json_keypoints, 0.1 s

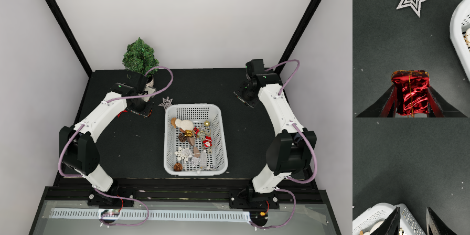R 390 -269 200, 43 4 -90, -57 -76 -31, 26. L 351 163 164, 34 -15 -93, -42 -91 -1, 28. Camera -182 -16 941, 54 4 -84, 2 -100 -4
{"right": {"points": [338.6, -274.4, 308.1, 402.9, -251.8, 206.8, 376.7, -286.7, 192.7]}, "left": {"points": [310.7, 180.9, 275.4, 341.1, 141.4, 163.7, 361.1, 185.1, 164.0]}}

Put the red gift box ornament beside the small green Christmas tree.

{"right": {"points": [338.6, -274.5, 308.1, 402.8, -251.9, 206.6, 376.7, -286.7, 192.7]}, "left": {"points": [336.8, 199.4, 247.5, 373.0, 157.6, 138.9, 391.9, 196.1, 138.8]}}
